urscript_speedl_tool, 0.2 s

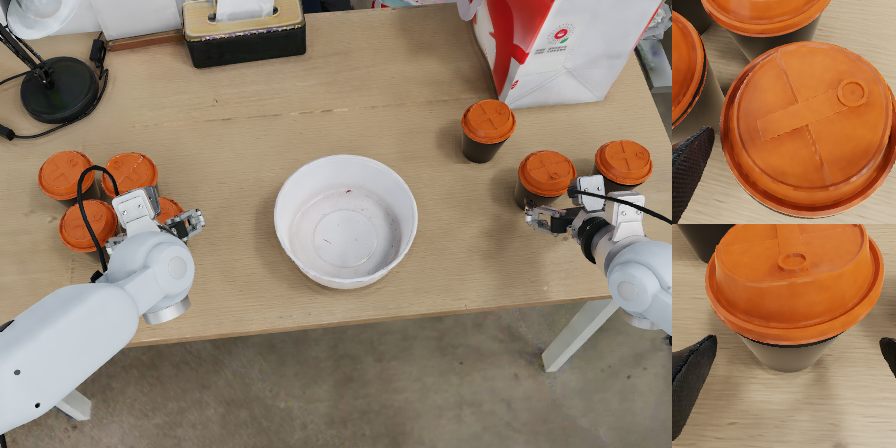R 362 936 521, -10 64 76, 99 0 13, 87. L -292 929 465, -25 77 59, 92 0 38, 97. Camera 1004, 0 89 45, 100 0 0

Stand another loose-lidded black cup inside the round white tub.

speedl(in_tool([-0.012, -0.001, 0.117, 0.00, 0.00, 0.00]), a=5) # right
rq_move(33) # right
speedl(in_tool([0.001, -0.001, -0.047, 0.00, 0.00, 0.00]), a=5) # left
rq_move(0) # left
